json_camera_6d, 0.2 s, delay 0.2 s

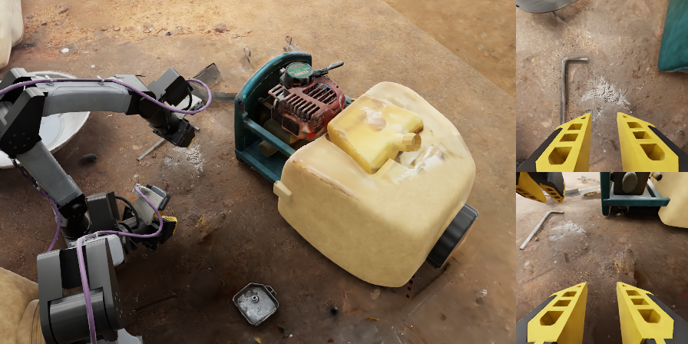R -217 104 1057, 49 -22 85, 82 46 -35, 34. L -199 -93 1176, 23 27 94, 82 47 -33, 28. Camera 986, 0 -60 -80
{"right": {"position": [-0.217, 0.104, 1.057], "rotation": [0.312, -0.861, -0.401, 0.816, 0.459, -0.350], "gripper": 0.034}, "left": {"position": [-0.199, -0.093, 1.176], "rotation": [0.526, -0.843, 0.118, 0.820, 0.465, -0.333], "gripper": 0.028}}

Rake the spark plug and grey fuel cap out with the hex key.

{"right": {"position": [-0.222, 0.109, 1.040], "rotation": [0.315, -0.854, -0.414, 0.802, 0.472, -0.366], "gripper": 0.034}, "left": {"position": [-0.219, -0.128, 1.206], "rotation": [0.576, -0.813, 0.088, 0.777, 0.510, -0.369], "gripper": 0.040}}
